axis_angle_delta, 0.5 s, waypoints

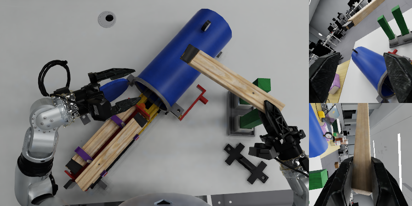R 241 -222 268, 88 43 21, -17 -12 98, 19. L 287 50 291, 32 -93 -17, -75 -14 -64, 57. Camera 123 12 839, 23 -1 -97, -4 -100 0

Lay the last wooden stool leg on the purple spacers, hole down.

right position: 3.1 10.5 1.9; rotation: -0.80 -0.42 0.44 37.5; gripper: 0.4
left position: 0.0 0.0 0.0; gripper: 5.8
